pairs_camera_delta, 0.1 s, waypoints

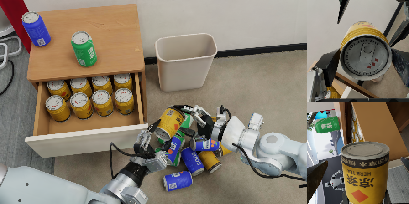R 68 47 840, -85 -27 46, 17 68 72, 101. L 35 82 816, 53 -67 51, 56 74 39, 66. Camera 1193, 0 -51 -86

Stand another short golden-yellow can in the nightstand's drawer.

R: position x=+20 y=-12 z=+7 rotation rx=+0.4 ry=+0.9 rz=+0.6 grip=+1 | L: position x=-12 y=-3 z=-9 rotation rx=+0.3 ry=-0.2 rz=-0.5 grip=-41
